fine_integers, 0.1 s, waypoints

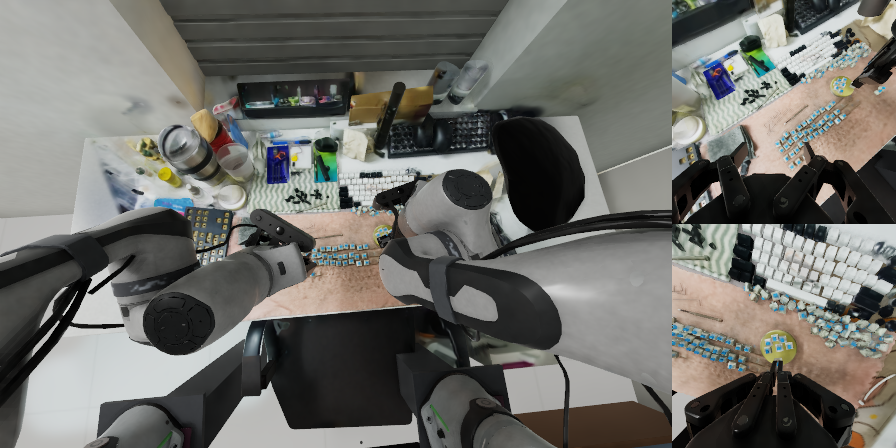R 406 -256 53, -6 3 -100, 30 -95 -5, 5. L 398 9 122, 33 -24 -91, -58 -82 1, 88. Camera 320 -65 714, 21 -5 -98, -7 -100 4
40571,-25615,5301,-30634,-4746,804,527,39825,930,12150,28126,-8905,5941,8832

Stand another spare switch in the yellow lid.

40695,-25677,5360,-30694,-4669,878,38,39754,862,12100,28012,-9101,6011,8840
